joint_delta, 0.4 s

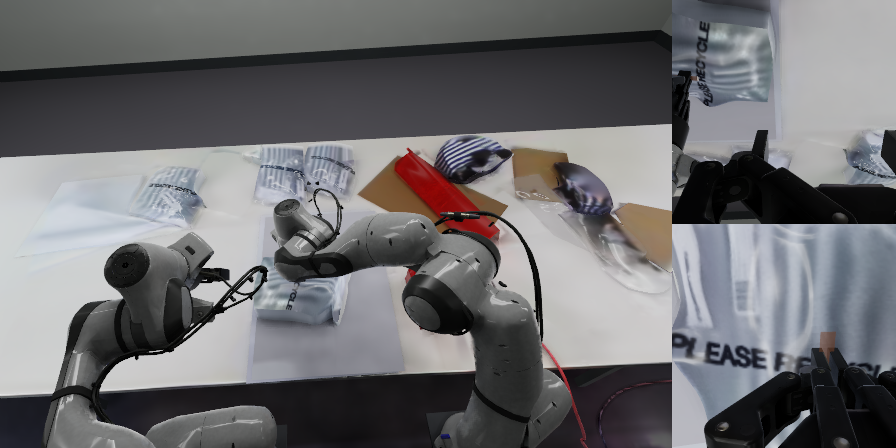R joints 27 29 17 -101 -10 128 -34, 484 141 133, -2 -1 -100, -99 15 2, 8. L joints 4 -62 6 -161 4 127 7, 350 361 384, 46 3 -89, 1 100 3, 89. Camera -113 36 1123, 64 -2 -77, -7 -100 -3

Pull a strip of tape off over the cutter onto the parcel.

R504515494497494528505492
